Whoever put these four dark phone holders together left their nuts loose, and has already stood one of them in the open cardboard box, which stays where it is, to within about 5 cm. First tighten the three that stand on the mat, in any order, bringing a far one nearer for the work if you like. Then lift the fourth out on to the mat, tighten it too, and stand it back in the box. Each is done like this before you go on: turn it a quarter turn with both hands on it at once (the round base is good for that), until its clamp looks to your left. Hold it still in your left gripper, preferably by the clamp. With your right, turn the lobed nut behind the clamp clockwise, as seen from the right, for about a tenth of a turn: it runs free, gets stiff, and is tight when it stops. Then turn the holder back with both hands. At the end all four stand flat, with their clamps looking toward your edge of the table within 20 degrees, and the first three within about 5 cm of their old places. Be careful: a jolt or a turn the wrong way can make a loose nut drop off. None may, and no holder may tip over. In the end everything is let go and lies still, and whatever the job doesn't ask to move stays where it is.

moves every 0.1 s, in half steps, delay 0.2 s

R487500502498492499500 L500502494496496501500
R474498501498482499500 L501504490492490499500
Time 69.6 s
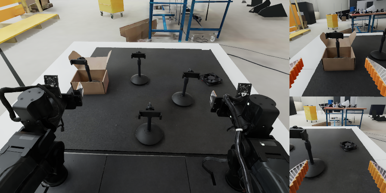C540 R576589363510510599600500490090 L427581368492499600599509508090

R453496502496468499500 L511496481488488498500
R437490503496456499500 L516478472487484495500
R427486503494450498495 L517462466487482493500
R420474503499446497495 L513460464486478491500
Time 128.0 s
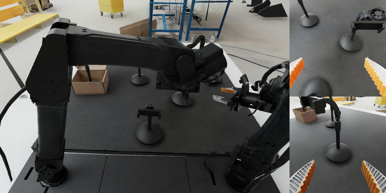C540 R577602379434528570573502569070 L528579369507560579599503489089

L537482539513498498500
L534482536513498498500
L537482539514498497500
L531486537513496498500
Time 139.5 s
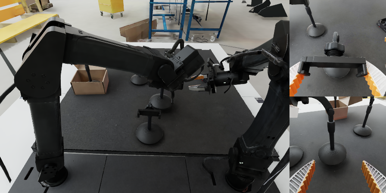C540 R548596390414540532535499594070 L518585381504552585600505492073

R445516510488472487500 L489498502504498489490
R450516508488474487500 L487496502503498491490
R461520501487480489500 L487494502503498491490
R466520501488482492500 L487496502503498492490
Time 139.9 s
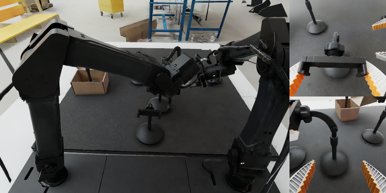C540 R539594393412544520521498598070 L517589380504552585600505492073

R471522498488484492500 L485496501502498494490
R475522498488486492500 L485498501
R479520499490490492500 L485498499
R481520500489490494500 L484498498
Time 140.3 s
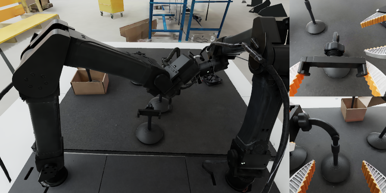C540 R534594395412547512513498599070 L517590380504552586600504493073

R482520502491492495500 L484496498
R482522504491490495500 L484496498
R485524499491492495500 L484496498
R489522496491494495500 L484496498
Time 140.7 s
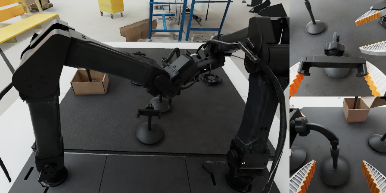C540 R531593397413548509509498600070 L517590381505551586600503493073

R492524493491496495500 L485496499
R494522494491496495500 L489496500
R494522494491496497500 L496496501
R496522494491496497500
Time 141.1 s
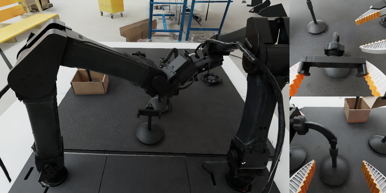C540 R530593397413548508507498600070 L515590380504551586600503493073

R496520494492498497500
R497514497
R499504497
hold
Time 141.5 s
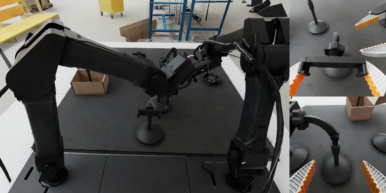C540 R530596397413550505506501600070 L515589381504551586600503494073

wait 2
R491508497498492499500 L503504499
R481514493498484499500 L503506499
R460524492500472500493 L503506499
R446530491502462501493 L503506499
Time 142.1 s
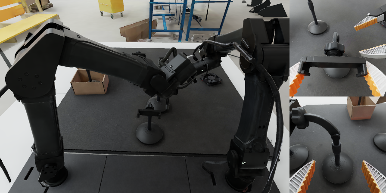C540 R529597396413550503504502600070 L515589381504551586600503494073

R439532491502460501489 L504504499
R441532487502462501492 L504502499
R453524483500472500491 L504502499
R465518485500478500495 L504502499
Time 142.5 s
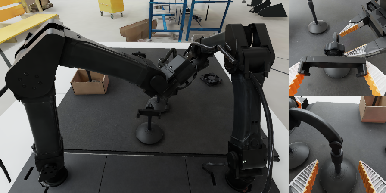C540 R520602397414550487486501599059 L515590380504551586600503494073

R482508491500488500467 L504502499
R494502498500494500469 L503504499
R501500496497498501472 L503504499
R503498497497500501487 L501504498
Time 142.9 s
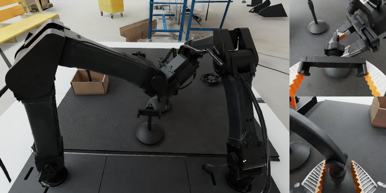C540 R513606395416550478475501597030 L515590381504551586600502494073

R503490497497500501493 L499496497497500501490
R503480497497500501494 L499486497
R503468499497500501494 L501474498
R502458501497502501504 L503462499497502501490
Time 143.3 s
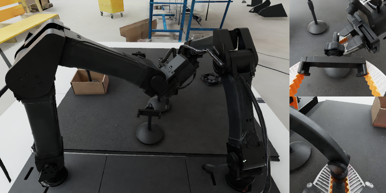C540 R514605395417550477474501597016 L515589381504551586600502494073

R498460506499508504500 L503460499497510503490
R499466510499514504500 L503466499497516501490
R497468514501524504500 L501470498499526502490
R498470516505532504500 L499472497501534503490
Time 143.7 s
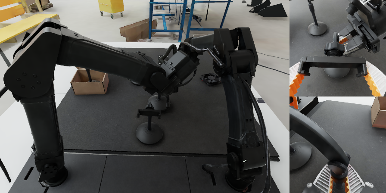C540 R514603395417551477474502597016 L515587381505551586600501494073

R498472516505540504500 L496474499502540501490
R499472525507544505500 L497476501504544501490
R500474530509546503500 L497480503504548501490
R501474534509546503500 L498482506506550502490
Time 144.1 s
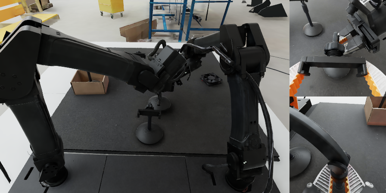C540 R514602394415551487487504599016 L513585380517553583598500480073

R504472536510550501500 L500484506504552501490
R506470536512552502500 L500484506506556502490
R508470537512558502500 L500484506506560500490
R509468539513562500500 L497484508506564500490
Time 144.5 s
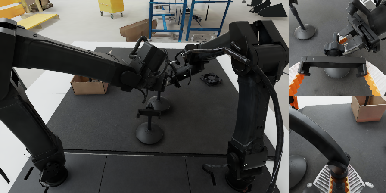C540 R513602394414551503507505600016 L509585381533554578592499461073

R512468538513566500500 L497484509506568500490
R514468539515568501500 L496484511508570501490
R518468538515568501500 L496486511509570499490
R520468539515570501500 L496486511511568498490
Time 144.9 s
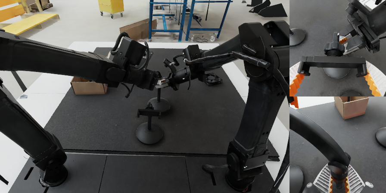C540 R513603394419553523532507595016 L506586383552555565579497439073

R523466536516570502500 L496484511510568497490
R526468533515572501500 L498486512510570497490
R531472532515572501500 L503488516508570496490
R537474532513574500500 L504488518506572496490
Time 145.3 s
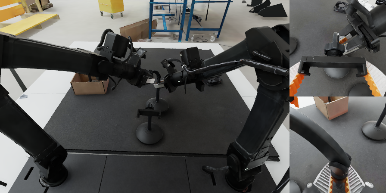C540 R512602395429555544555506583016 L502585386568555549560497420073

R539474529515574501500 L505488517506572496490
R540474525515574499500 L503488514504570495490
R539474520513572498500 L503488514502568494490
R539476516514570497500 L503488514501566492490
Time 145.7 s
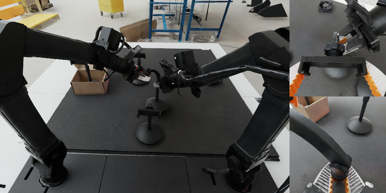C540 R513602396445556562577505564016 L500586390579555528536497407073

R536478511514562497500 L503488514499560491490
R531478507514554497500 L502490513497552490490
R524478504512540496500 L500488511497540490490
R518480502512530496500 L500490513496530488490
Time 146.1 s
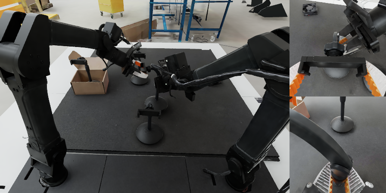C540 R514602398465555576592504540016 L501585395583555507509499400073

R512486502510518495500 L497496509496518488490
R508494503510510495500 L497504509494510487490
R506502502508506494500 L495514509493506489490
R508508503508504494500 L495520509493506489490
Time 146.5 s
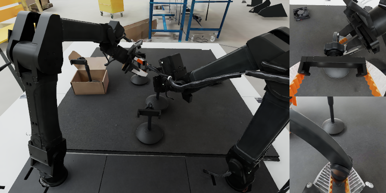C540 R515601398475554581596503528016 L502584397583555497496501400073

R508512501508504496500 L497522508491504488490
R509514499508504494500 L498524506491504488490
R511518498506504494500 L499528504491504488490
R511514498506504494500 L499524504491504488490
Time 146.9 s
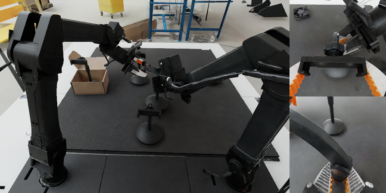C540 R515602399475553581596503527016 L501585397583555497496502400073

R514514497506504494500 L501522504491506488490
R514514497506504494500 L501520504489506490490
R514512497506504494500 L501518503490506488490
R515508495506504494500 L501516503490504488490
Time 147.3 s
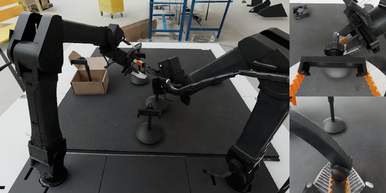C540 R515604399475553581596503528016 L501587397583555498496502400073

R515504495506504494500 L501512503491504488490
R515504495506504494500 L501510503491504488490
R514502497506504494500 L501510503491504488490
R514502497506504494500 L499510502491504488490
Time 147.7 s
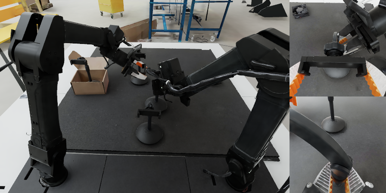C540 R515605399475553581596503527016 L501588397583556497496501400073

R514502497505504493500 L499510502491504488490
R510502497504502495500 L499508502491502490490
R508500496 L497504501491500495490
R505500498 L496502499492500497490
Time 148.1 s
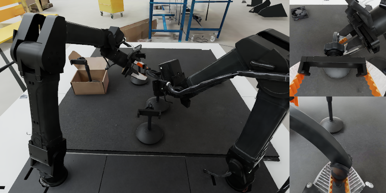C540 R516605399477552582596501527016 L501589397585553495494501400073

hold
hold
R503500499497502501514 L498502499
L498504499
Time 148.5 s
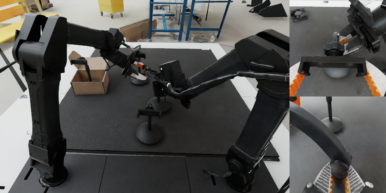C540 R516606399477551583596499527016 L501589398586551494493500400073

R500496500499500502534 L499504497
R493480508504500506525 L508504488
R488474509506490506514 L512504485
R487470506507482505500 L514504484
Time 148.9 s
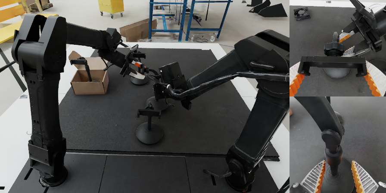C540 R517609397479555581596497527046 L499589400586550496496499400073

R485466501507468505500 L514504484
R484462496506456502500 L514504484
R486462491506446502500 L509502486
R483464488504438499500 L508502488
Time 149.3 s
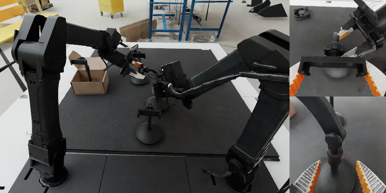C540 R517607397475554580594495533054 L499589400586550496496499400073

R481468481504434499500 L508502488
R478468477504432499500 L506504489
R475464474506432500505 L503502491
R475458476508432503505 L503502492
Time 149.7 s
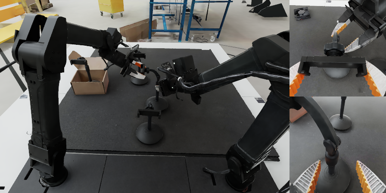C540 R519604396459555573585493553054 L500589400586551496496500400073

R473446482511432504500 L503502492
R470434489514432507500 L503502492
R467426490516432510500 L501502492
R465428490514432509500 L500502494
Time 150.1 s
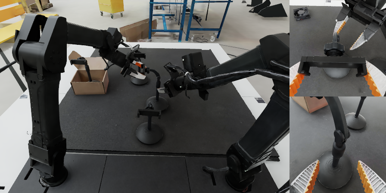C540 R520603394443557559568491573058 L500589400586551496495500400073

R464434487511432510500 L500502494
R465444485509432510500 L500502494
R466454483507434511500 L500502494
R470458483504438512500 L500502494
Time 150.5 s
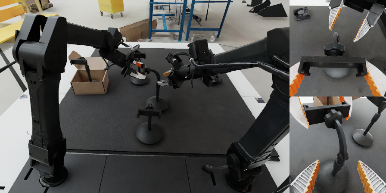C540 R518593395428553546546486588058 L500589399586551496495500400073

R474466482502450511500 L500502494
R478468484502458513500 L500502494
R482472485500462513500 L500502494
R484470492500466513500 L499502496
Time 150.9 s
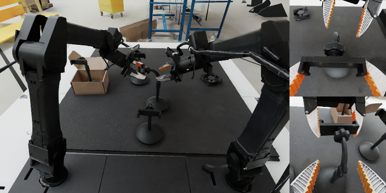C540 R515588395419551530524482595058 L500589399586551496495500400073

R487470495500472513500 L499502496
R487472495499476515500
R488474498497480514500
R490474505497482514500 L499502496
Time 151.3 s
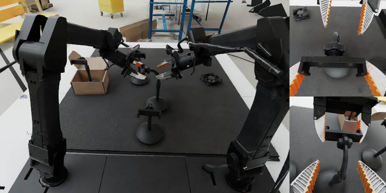C540 R513585395416550521512480597058 L500589399586551495494500400073

R492478504497486514500
R494480500497488514500
R492484497495490513500
R492484499495492513500
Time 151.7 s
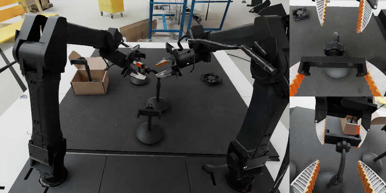C540 R513584395415550517507479597058 L500589399586551495494500400073

R493484502495492513500
R493484502495492513500
R494486500496494511500
R495488496497496509500
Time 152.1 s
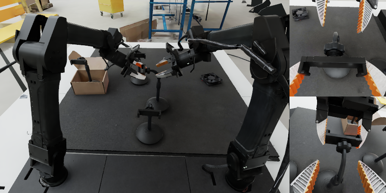C540 R513583395414549516506480598058 L500589399586551495494499400073

R496490494497496508500
R497494497
hold
hold
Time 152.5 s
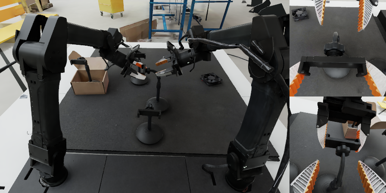C540 R512582395412545513505481598058 L500589399586551494494499400073

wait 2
R489508507
R477514511501504498500
R466520513
R462518518503506499500
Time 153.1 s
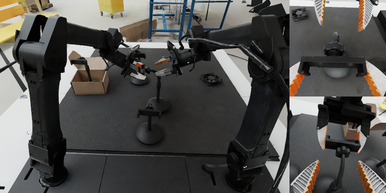C540 R512582395411545513505482598058 L500589399586550494494499400073

R464522517503506497500
R472524518504508495500
R479524516504508495500
R480524514504508495500
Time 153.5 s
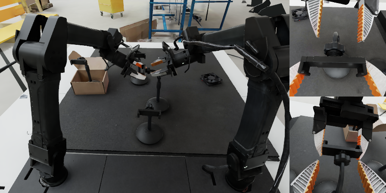C540 R507583396411544512505483598058 L500589399586550494494499400073

R485524512504506495500
R488524509502506494474
R494522506502506494474
R496520505502504494485
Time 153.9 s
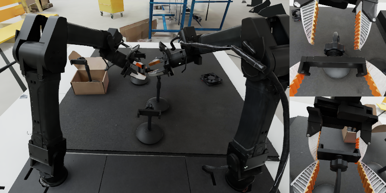C540 R504584398411543513506482598052 L500589399586550494494499400073

R497520503502504494500
R497520503502504494500
R496518501501504496500
R497512501501502496494
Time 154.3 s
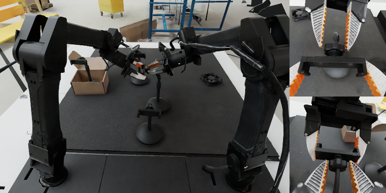C540 R504584398411544514507482598032 L500589399586550494494499400073

R499506502501502498494
hold
hold
hold
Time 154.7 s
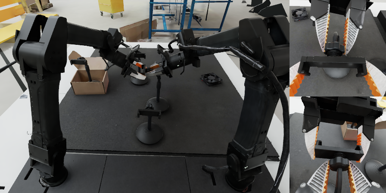C540 R503587398412545515508482598027 L500589399586550494494499400073

hold
R502500501502500501487
R502500501502500501487
R500500500502500501488
R500500500500500500488
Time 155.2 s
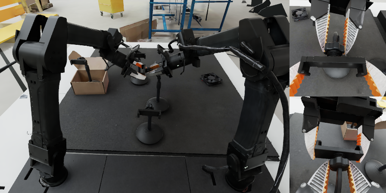C540 R503587398412545515508482598026 L500589399586550494494499400073

R502500501500500500488
R502500501492500499490
R502500501485500501490
R500500500470500502490
R501498498454500503490
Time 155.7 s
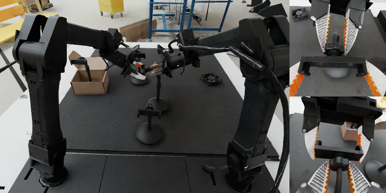C540 R503587398412545515508482598026 L500589399586550494494499400073

R501498498444500503490
R501500498441502504490
R503498497441502504490
R503498497441502504490
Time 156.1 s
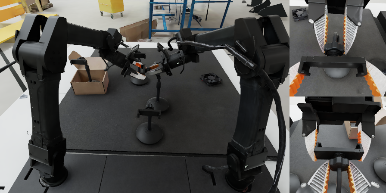C540 R503587398412546506507500600026 L500589399586550495495498400073

R504498495439500506490
R503498492439500506490
R503498491445500506490
R505496487449502505490
